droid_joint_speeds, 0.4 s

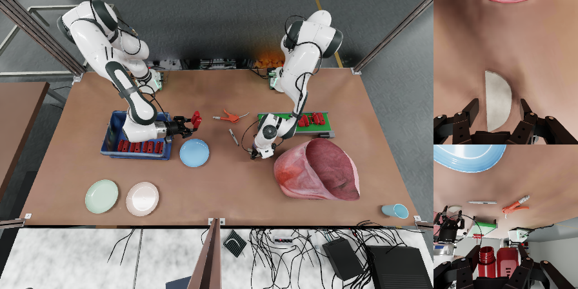R joints -3 20 26 -115 58 112 50, 447 -123 234, -40 76 -50, -88 -47 -1, 64. L joints -26 35 0 -112 -1 147 -91, 554 261 15, 1 0 -100, 92 -40 1, 68. Camera 869 24 1056, -34 -1 -94, 0 100 -2

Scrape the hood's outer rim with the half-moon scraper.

[0.00, 0.00, 0.00, 0.00, 0.00, 0.00, 0.00, 0.73, 0.00, 0.01, 0.00, 0.01, -0.02, -0.02, 0.00, 0.71]
